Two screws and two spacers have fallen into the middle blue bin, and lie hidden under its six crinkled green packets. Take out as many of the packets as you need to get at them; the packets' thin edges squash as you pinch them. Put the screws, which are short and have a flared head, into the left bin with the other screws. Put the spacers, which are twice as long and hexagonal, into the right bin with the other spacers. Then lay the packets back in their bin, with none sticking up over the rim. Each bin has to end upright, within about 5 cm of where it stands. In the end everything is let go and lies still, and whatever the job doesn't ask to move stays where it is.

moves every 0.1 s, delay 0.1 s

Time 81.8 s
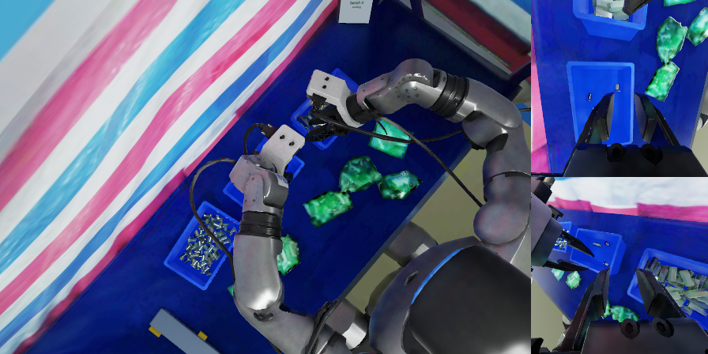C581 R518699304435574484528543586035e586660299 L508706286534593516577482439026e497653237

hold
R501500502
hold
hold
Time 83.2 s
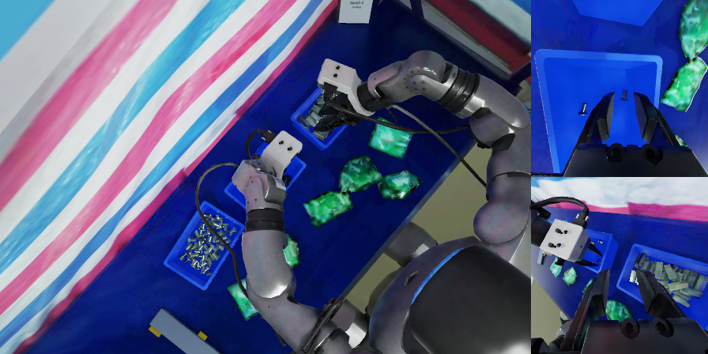C581 R523699309435574483528544585035e589659299 L508720286535592516577482439026e502661239

R501500502 L498507497500499500492
L500504497499500500495
L501503497
L500503497
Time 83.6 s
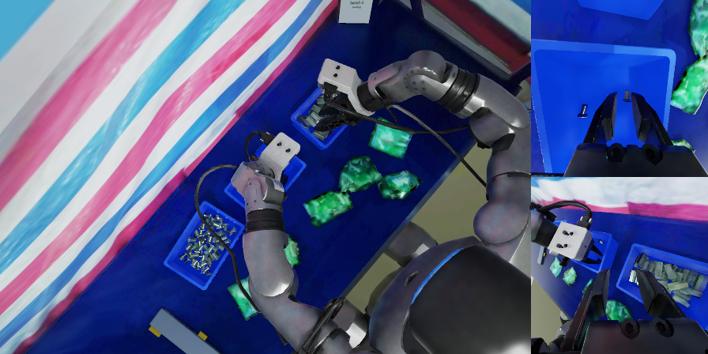C581 R523699309435574484528544585035e589659299 L508722287534592517577483439019e503662239

L500503497
L500504497499500500482
L501504497499500500482
L501503498499500500491
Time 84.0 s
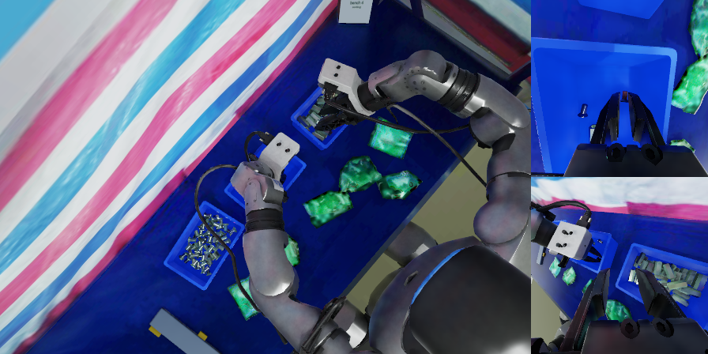C581 R523699309435574484528544585035e589659299 L507722286534593517577482439010e503662239

L501503498499500500491
L500489498499500500491
L500477498
L502479499
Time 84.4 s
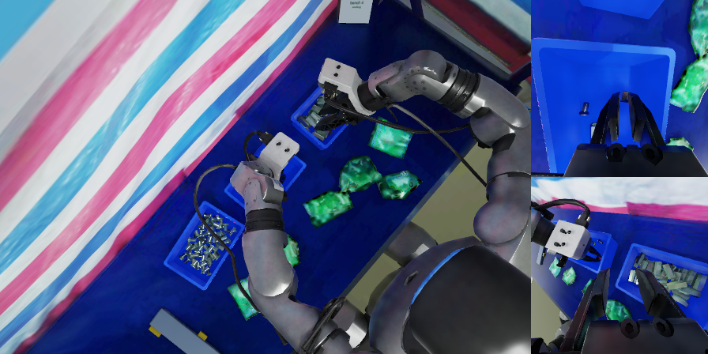C581 R523699309435574484528544585035e589659299 L506719286532593516578484439010e502660239

L505481499
L504482498
L504480498
L504484498
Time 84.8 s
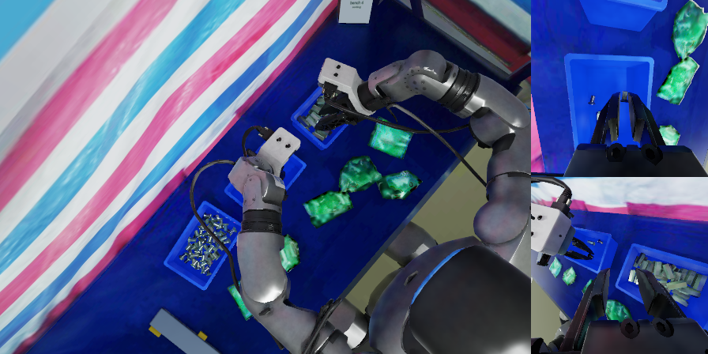C581 R523699309435574484528544585035e589659299 L507713286532593516577484439010e499657238

L503487499
L502489499
L502490499
L502491499
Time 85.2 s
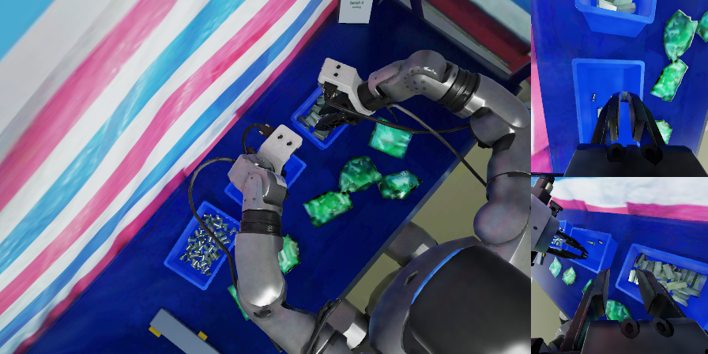C581 R523699309435574484528544585035e589659299 L507708286533593516577483439010e498654238

L502491499
L501491499
L501493499
L502496499
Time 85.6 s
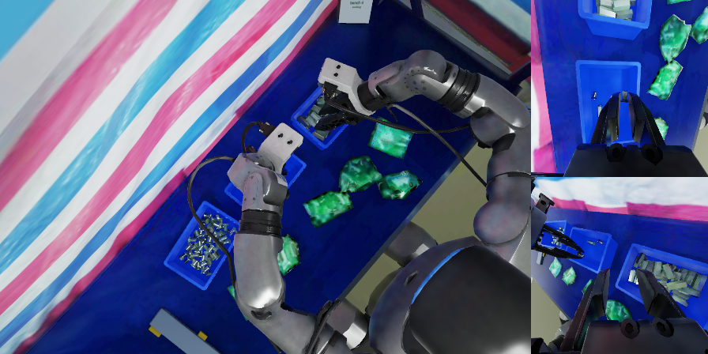C581 R523699309435574484528544585035e589659299 L507706286533593516577483439010e498652238

L502498499
L501499500
hold
hold
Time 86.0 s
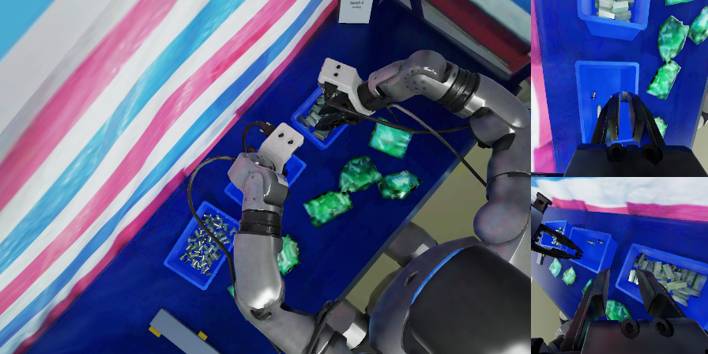C581 R523699309435574484528544585035e589659299 L507705286533593515577483439010e498652237

hold
hold
L495499495502492499491
L489499489503484499491
R493502494504493500500 L487501484504480498491
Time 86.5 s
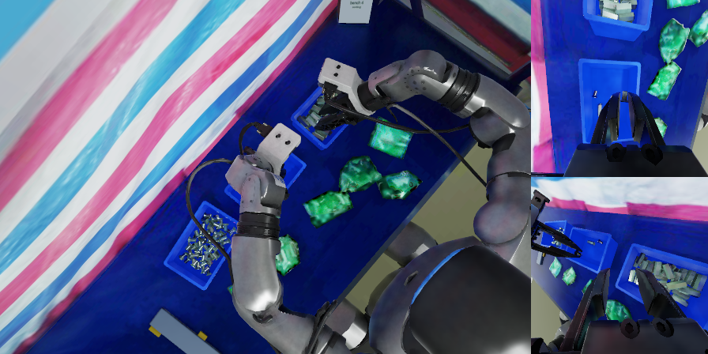C581 R523699309435574484528544585035e588659299 L504705285531593521583484446010e496653234

R486503487508486499500 L489501485504480498491
R481505483511482498500 L488499487505480499491
R481507481511480498500 L488498488505480499491
R483508482512480498500 L488497487505480499491
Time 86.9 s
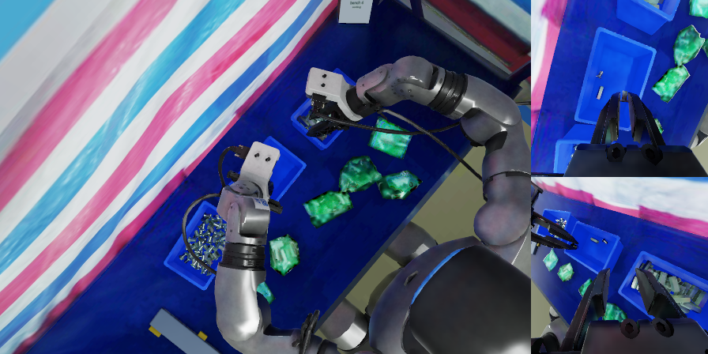C581 R517699305438576480512534593035e583658300 L499706279526591532594485468010e491657225

R483507483512480498500 L488497487505480499491
R483507483512480498500 L487497487505480499491
R483507483512480498500 L486496488505480499491
R483508484512480497496 L485496488505480499491
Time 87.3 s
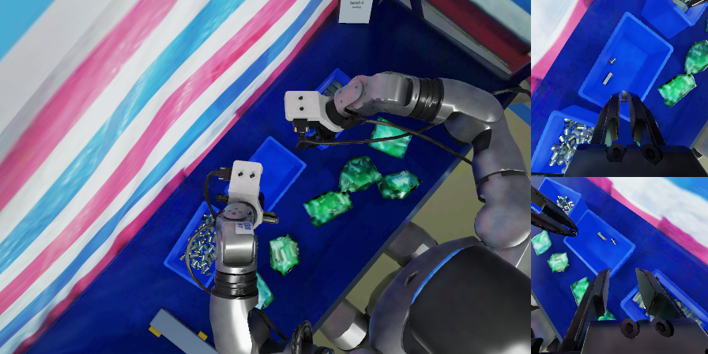C581 R512701300444580478492521597035e577657300 L495706275518589541598485489010e490663218

R483507484512480497500 L485496487505480499491e501511478
R483507486512481498500 L485497486505479499491e500508476
R484508486512481498500 L487497487506480499491
R483507486512481498500 L490497489506480498491
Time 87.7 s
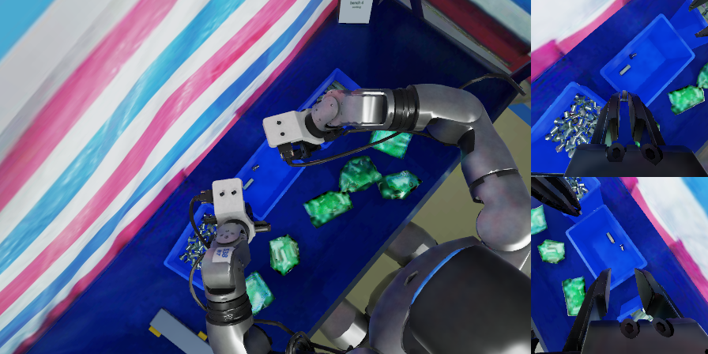C581 R505702294452584476466507594032e567655299 L488706269505587549597485517010e491668209

R483506486512480498500 L487496488506480499491
R483506486512480498500 L485496487506479499491
R482507486512480498500 L484497486506479500491
R481507486513481498495 L484497486506479500491
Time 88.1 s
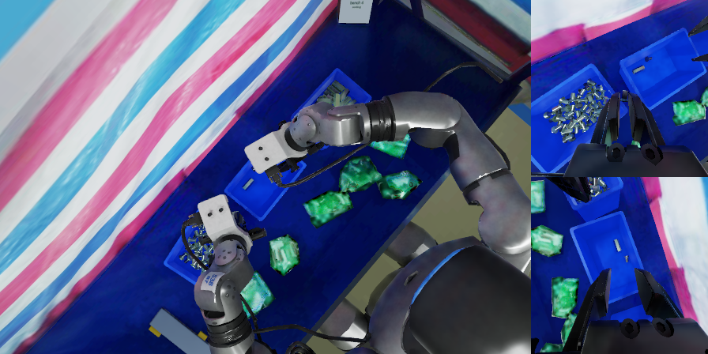C581 R499704289458588477447497585032e560653297 L483706265494584553591483538010e493672203

R481506487513481498495 L485497486505480500491
R481506487513481498500 L484500485505480499491
R481505488513481499500 L483504485504479499491
R488504493509488499500 L487518488500485498491
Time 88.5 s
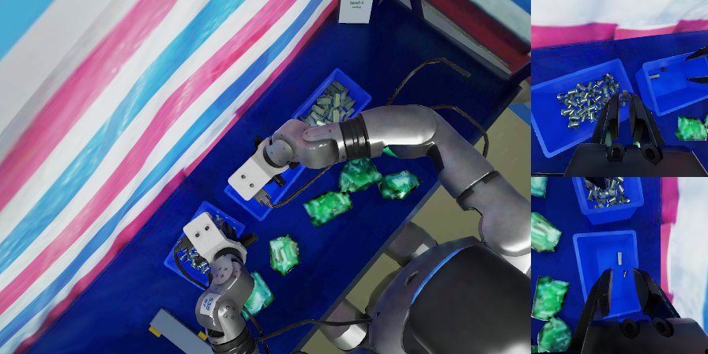C581 R491705282465592480426486566028e551652292 L476707259478581554576480561010e496675197

R495502500505494500500 L492529493497491496491
R499501502 L496526494496497498515
L499517494496499499515
L501504495498500500513e504505502
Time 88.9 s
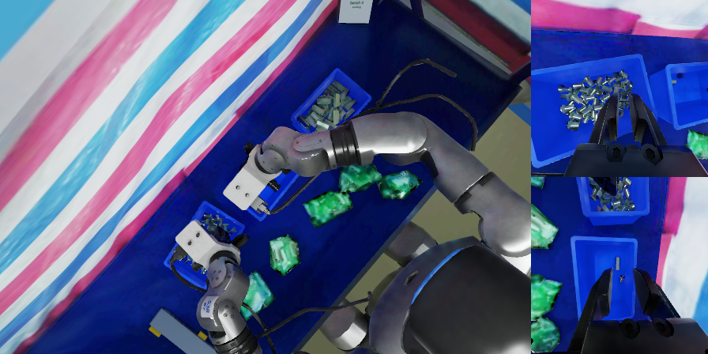C581 R490706281466592482423484562028e548652290 L474713258477583552571478567022e498677197

L502499496e503505503
L503485497502502501507
L505477496503504502506
L509475498505506500500
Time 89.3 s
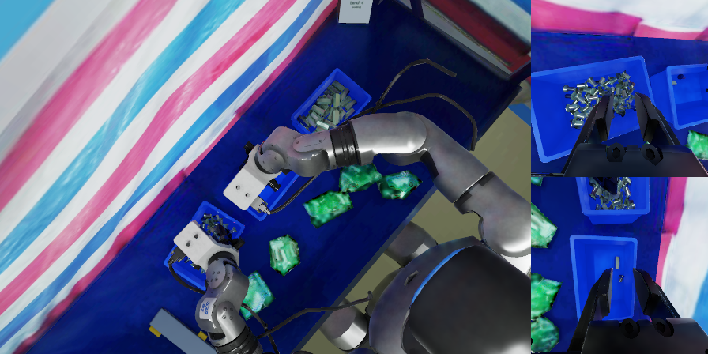C581 R490706282466593482423484561028e548652290 L474709258476581553572477566030e498677197

L512481497505510497500
L513486497505514494500
L512492498503512495500
L511495498502512494500e497496500
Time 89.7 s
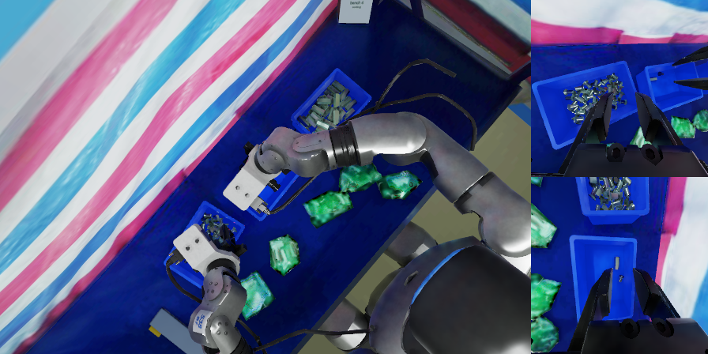C581 R490706282466593482423484561028e548651289 L476703258485578560577471557030e497675195

L511496498502512494500
L509497496502512494500
L508498495501511495506
L507498495501510496506
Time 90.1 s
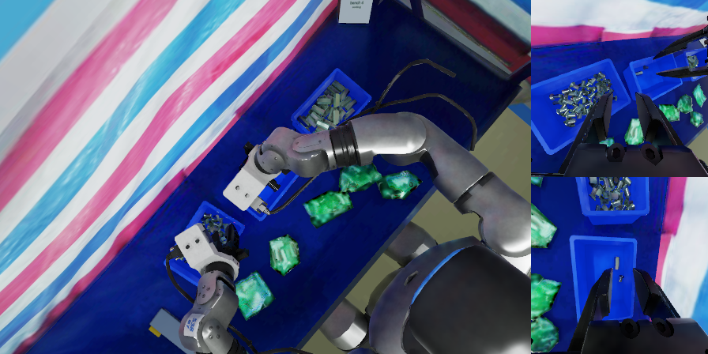C581 R490706281466593482423484561028e548651289 L480700259502576565582462542033e495672195

L507498495501510496500e494486494
L506499495500508496500e494485492
L504501497499505498500
L504503499499502498500
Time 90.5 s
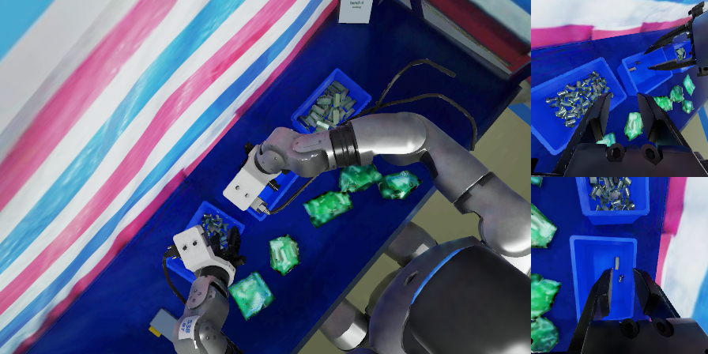C581 R490706281466593482423484561028e548651289 L482698258511574566584457533036e494669194

L501504497
L501503497
L500503497
L500503497
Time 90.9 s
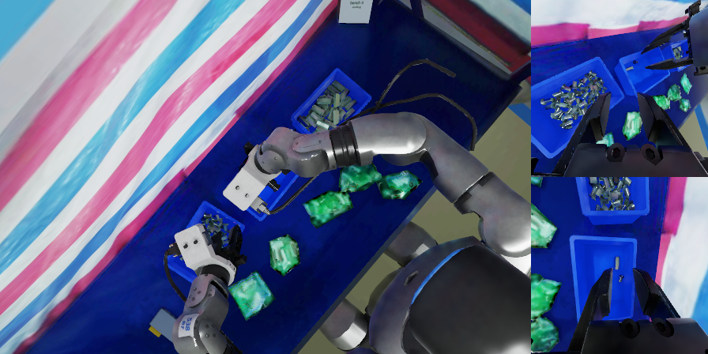C581 R490706281466593482423484561028e548652289 L482698258512574566584457533036e493669194

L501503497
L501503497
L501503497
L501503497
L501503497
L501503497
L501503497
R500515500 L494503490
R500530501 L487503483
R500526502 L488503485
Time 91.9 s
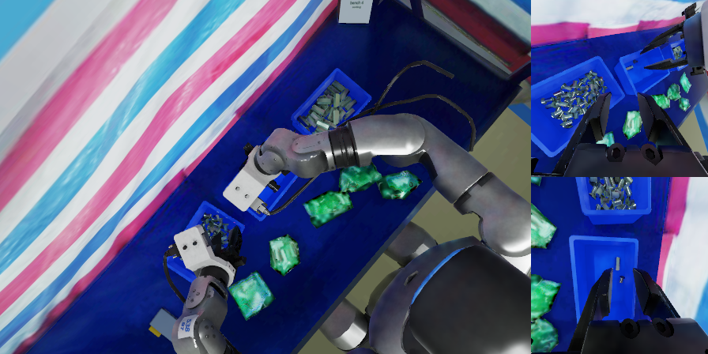C581 R490710281467593481422485561028e548653288 L481698256513574566584456533036e493668193

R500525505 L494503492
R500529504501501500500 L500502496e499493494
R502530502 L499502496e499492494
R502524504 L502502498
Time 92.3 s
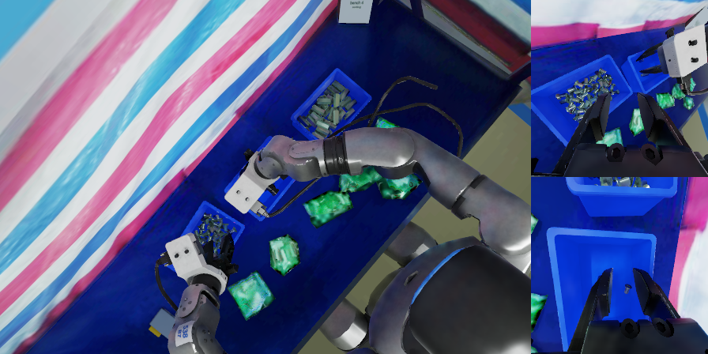C581 R490720281467593482423484561028e547659285 L478699254510575565584458534036e493666191

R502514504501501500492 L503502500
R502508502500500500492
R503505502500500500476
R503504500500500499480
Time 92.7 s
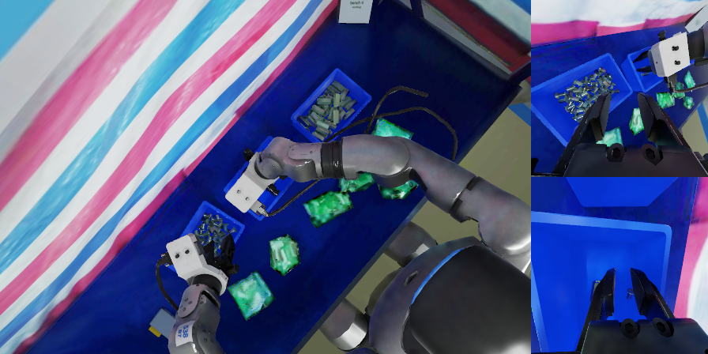C581 R490722282466592482423484562014e546661283 L479699254512575566584457534036e493665190

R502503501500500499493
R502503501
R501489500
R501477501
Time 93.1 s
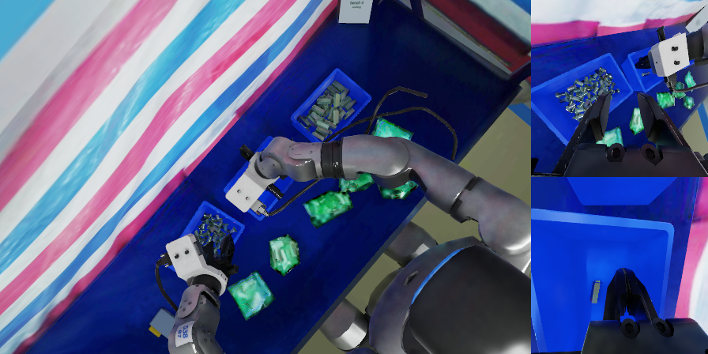C581 R490722282466593483423484562000e546660283 L479699254511575565584458534036e493665190

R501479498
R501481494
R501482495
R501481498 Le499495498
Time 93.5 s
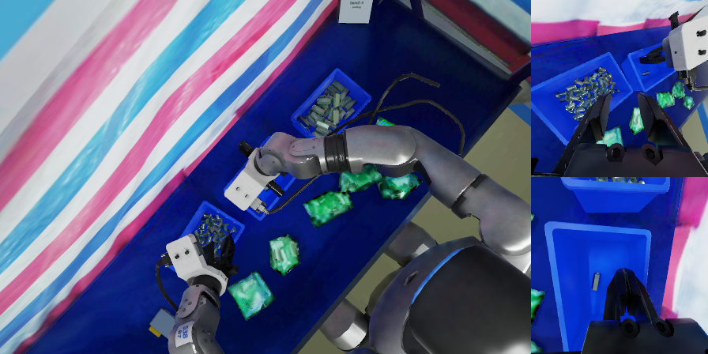C581 R490715283467593484423483561000e547656286 L479699254512575565584457534036e493664190

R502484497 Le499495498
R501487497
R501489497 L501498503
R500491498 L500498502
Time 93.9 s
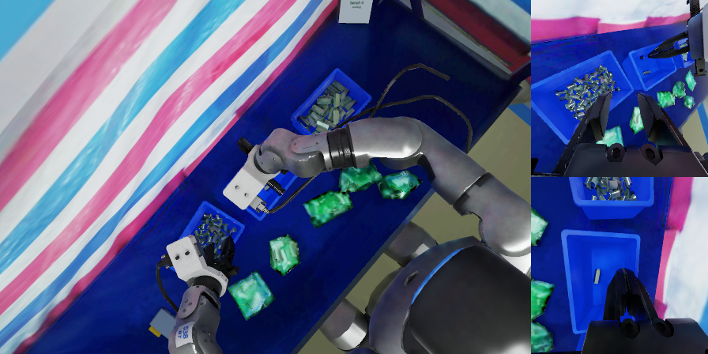C581 R490709282467593484423483561000e548653288 L479699254512575565584457534036e493663189

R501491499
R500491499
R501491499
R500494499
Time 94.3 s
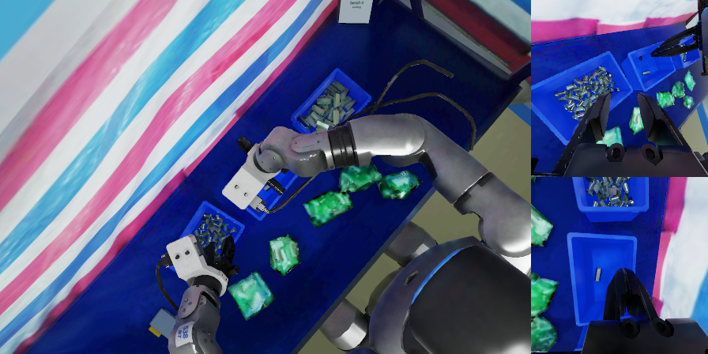C581 R490706282467593484423483561000e548651289 L479699254512575565584457534036e493663190

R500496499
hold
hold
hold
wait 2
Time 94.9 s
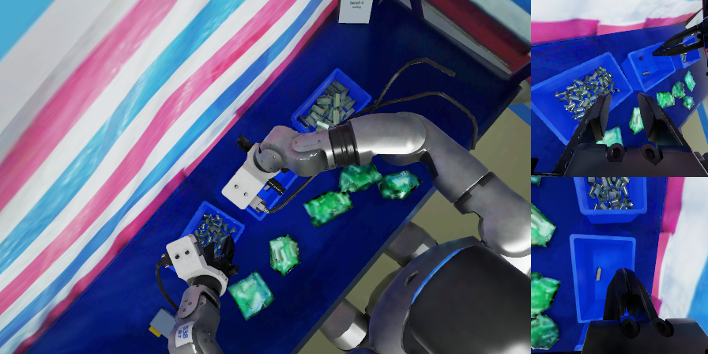C581 R490705282467593483423484561000e548651289 L479699254512575565584457534036e493663190

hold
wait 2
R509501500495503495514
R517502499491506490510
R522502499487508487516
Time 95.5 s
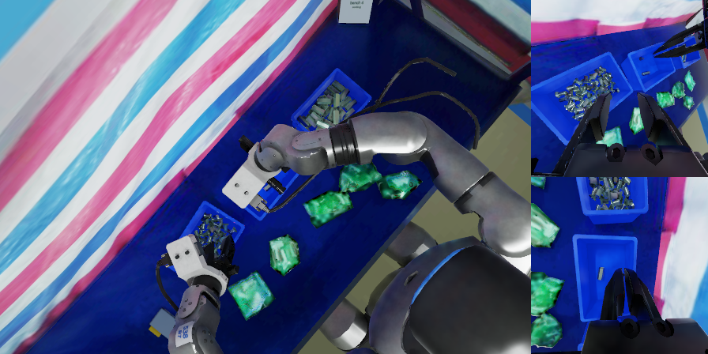C581 R491705282470593480423488563007e548651290 L479699254512575565584457534036e493663190

R522503499487508486509
R521511500487508486513
R521519499488507486509
R514532499492505491505
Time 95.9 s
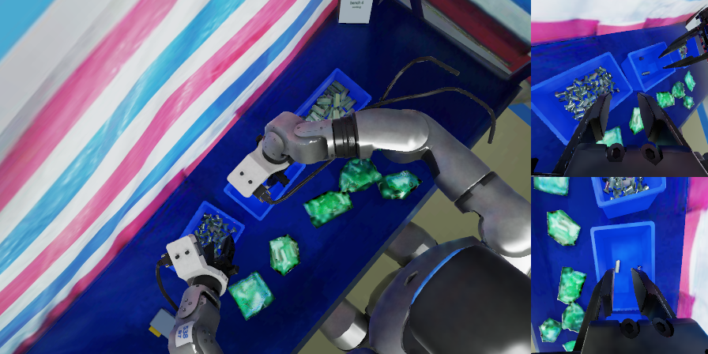C581 R499707282482593468430510570025e548651290 L479699254512575565584457534036e493663190

R508540499496502496500
R503535502
R503527505
R504524504
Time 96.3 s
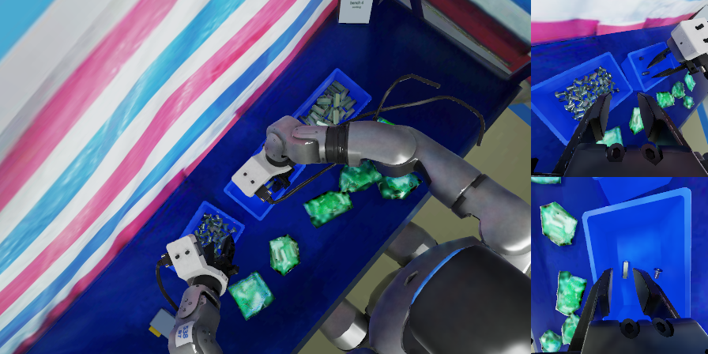C581 R501718280485591462433519571027e547657286 L479699254512575565584457534036e493663190

R505518502502500499495
R503510503502500499495
R503506503502499498474
R504506503502499498477
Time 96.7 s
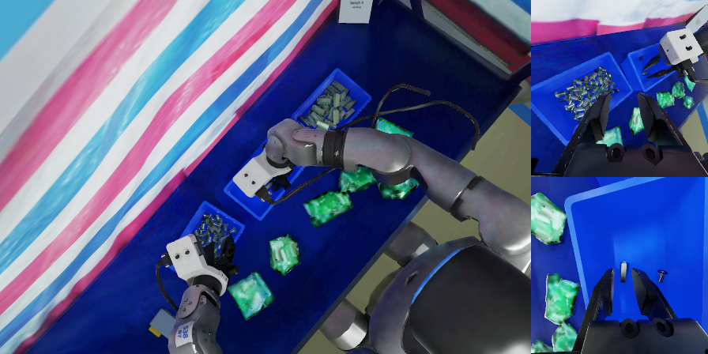C581 R501722280485591462433518572018e546660283 L479699254512575565584457534036e493663190

R504504502502499499489
R504504501502499499489
R503491501501499498489
R503478501
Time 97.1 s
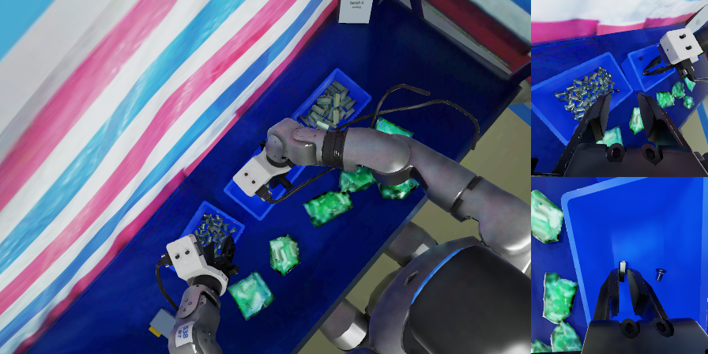C581 R501722281485592463433518572012e546659284 L479699254512575565584457534036e493663190

R502458499
R502446495
R503463493
R504486492
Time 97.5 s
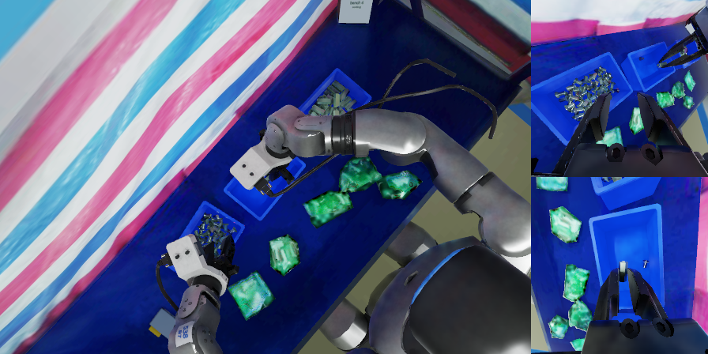C581 R501705283486593465432517572012e548651290 L479699254512575565584457534036e493663190

R503500495
hold
hold
hold
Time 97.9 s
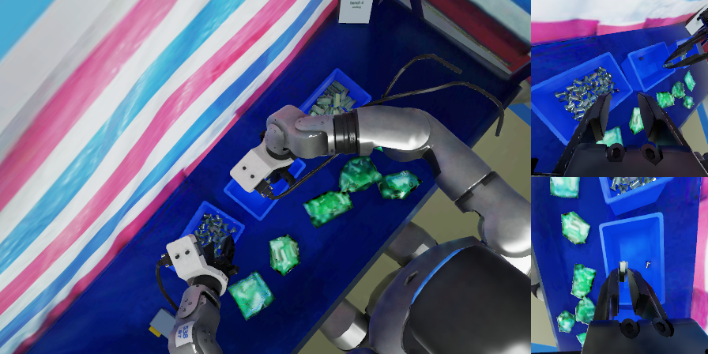C581 R501705281487592464432518571012e549649291 L479699254512575565584457534036e492664191

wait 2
R507501509500505501490 L506502513496502501500
R513502517499510502490 L512505527493503503500
R517502520499513502490 L518508534490504502500
R510500509499507502490 L513510518490502500500
R509500510499507502490 L512510518490502501500
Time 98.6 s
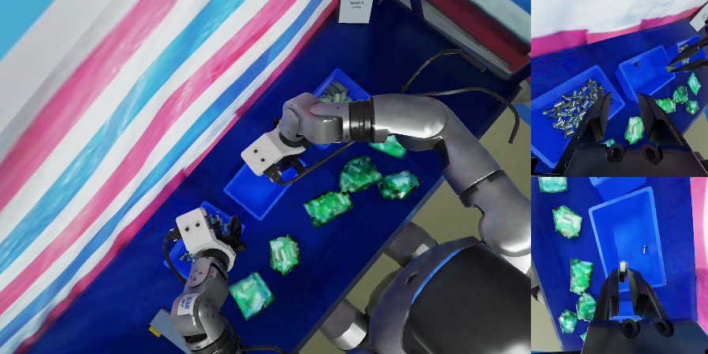C581 R506705289481592466442518580012e556650296 L483699265511579560587463533036e491666202

R511500514499509503490 L514510524489502502500
R516501520498513503490 L519509534489503502500
R510500511498508503490 L512509520491501501500
R511500514498510503490 L511510519490495501500
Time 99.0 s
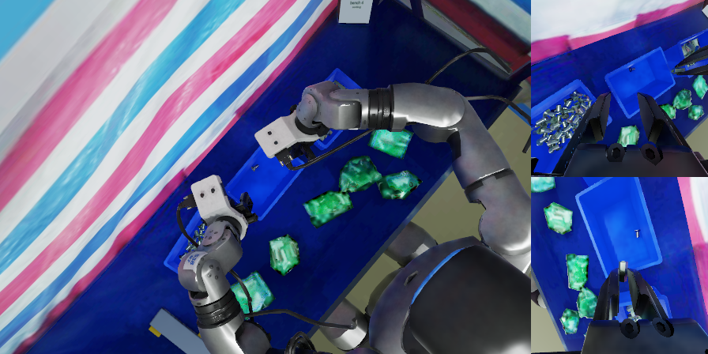C581 R511705295474591467452517586012e563650299 L487701275510586551589470534036e491666215

R516500522499513504490 L513510525490490503500
R514500520499512503490 L514506524493491501500
R514499519499512504490 L508507517493487502500
R516499523498515504490 L504504517494483503500
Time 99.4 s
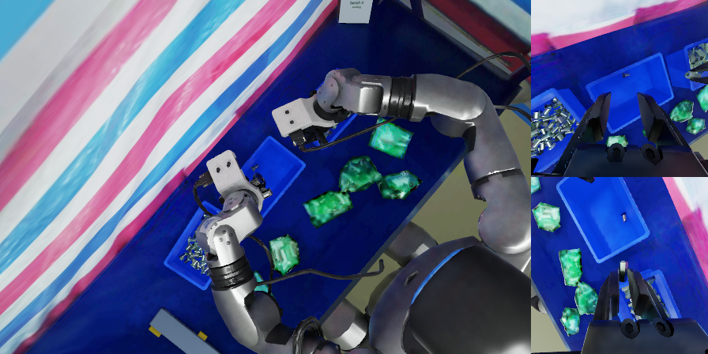C581 R517705302467590470464518592012e570651301 L490705282500591542585478547036e495668225

R515499520499513503490 L508503515496487501500
R512500519499512504490 L502504511496485502496
R516502524499514505490 L504506514495484503500
R515503522499512504490 L507505513496488502500e519505519
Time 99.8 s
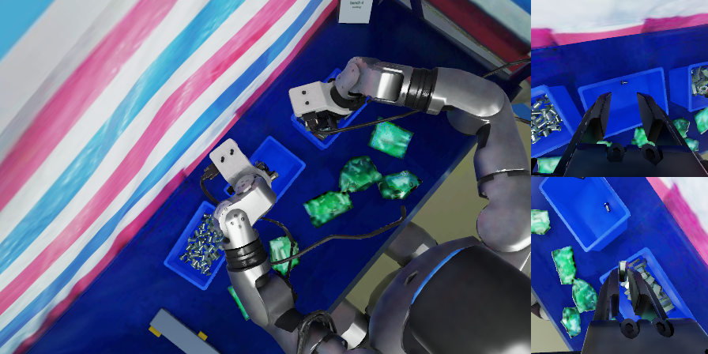C581 R523706309461589475479518596012e576651302 L493705287494592539577480561034e500670230

R507513515499508503490 L501503506497493502500e514504513
R503526509499505502490 L497500501499498502500
R503523507500504501514 L497501499
R502512505502501501513 L502501500
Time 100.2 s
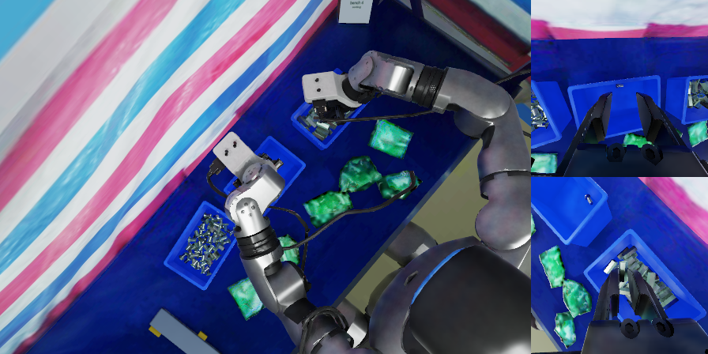C581 R526711314456587477489520597013e579654301 L493706290490593536570482569033e504671235

R502500503502500500512 L503500501
R502496501 L503500501
R511487493501501500511 L503500501e508503505
R518478487501501502510 L503500501e508503505
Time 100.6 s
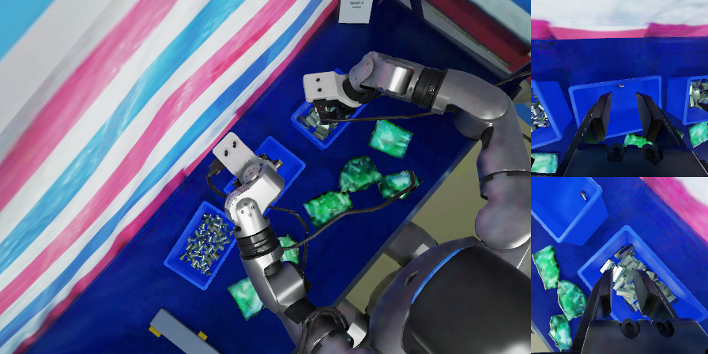C581 R526711315455587479489518598028e580654301 L493706290489593535570482569033e505672235

R517478482500501503505 L502501501
R518488475499500504509
R523496473500501504509 L502500501
R528499471501501505505 L503500501
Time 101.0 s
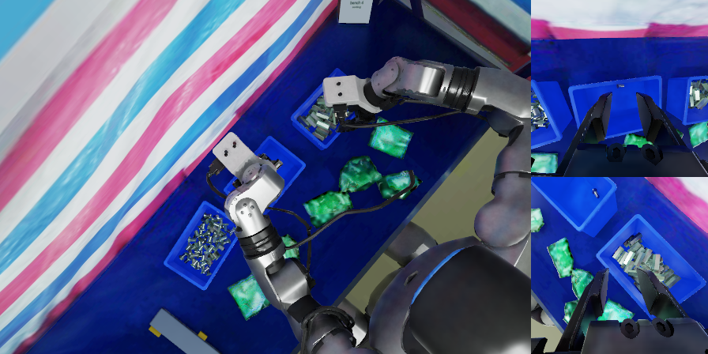C581 R535706310454587481492517598041e591649301 L493707290489593535570482569033e506672236

R515496477501500506500 L503500501
R515496477501500506509 L503499501
R520498477501501506509 L503499501
R528500473501502505505 L503499502e506501504
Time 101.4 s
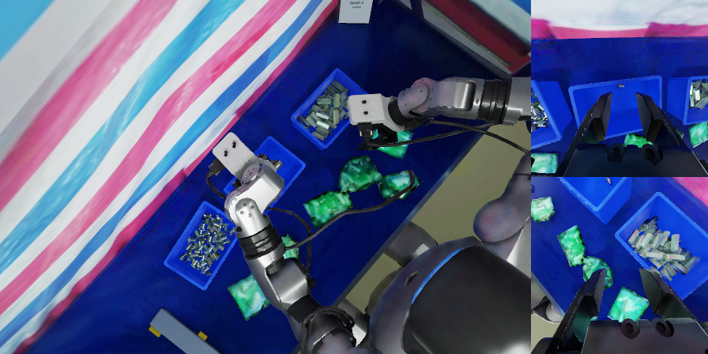C581 R544706303450585483493515599049e602644297 L493707289489593535570482569033e506672236

R515497478500501506500 L504499502e506501504
R515497478500501506509 L502500501
R522499476501501506508
R530502473501502504500 L502500501
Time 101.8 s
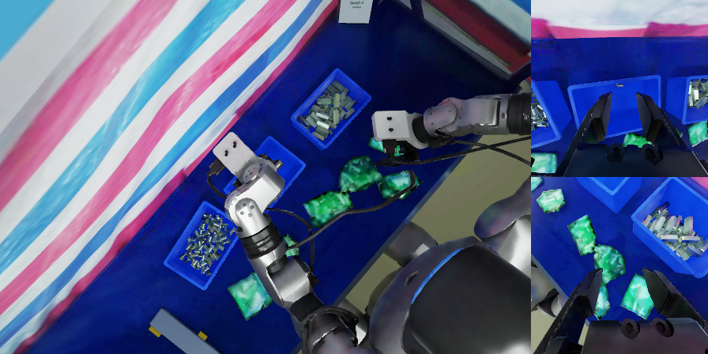C581 R555706295446583487496513599060e608635292 L493707289490593535570482569033e507673236

R519500477500501505500 L503500501
R516500480500501505509 L503500502
R518502482499501503509 L503499502
R520503482499501501505 L502499501
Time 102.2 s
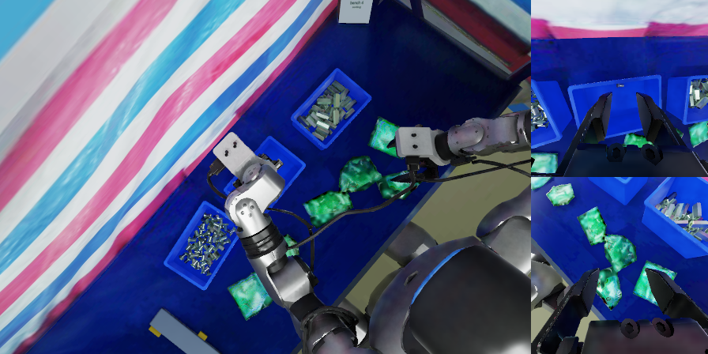C581 R560706289441580489496511599066e608629290 L494707289490593535571482569033e507673236

R517503484 L502499501
R516503486499501500500 L502499502
R515503488 L502499502
R514503489 L502499501
